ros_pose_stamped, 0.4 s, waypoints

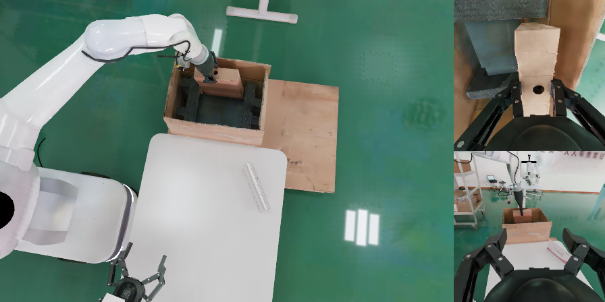R 374 -37 475, 16 98 -12, 99 -15 8, 95. L 419 633 181, 18 20 -96, -4 98 19, 42. Camera 570 30 1416, -4 24 -97, 98 18 0
right_pose: {position: {x: 0.3739, y: -0.0374, z: 0.4752}, orientation: {x: -0.552, y: -0.507, z: -0.521, w: 0.409}}
right_gripper: {position: 0.0948}
left_pose: {position: {x: 0.4186, y: 0.6332, z: 0.1807}, orientation: {x: -0.013, y: 0.991, z: 0.098, w: 0.090}}
left_gripper: {position: 0.0424}

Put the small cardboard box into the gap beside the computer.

left_pose: {position: {x: 0.4194, y: 0.6370, z: 0.1558}, orientation: {x: -0.014, y: 0.991, z: 0.103, w: 0.090}}
left_gripper: {position: 0.0000}
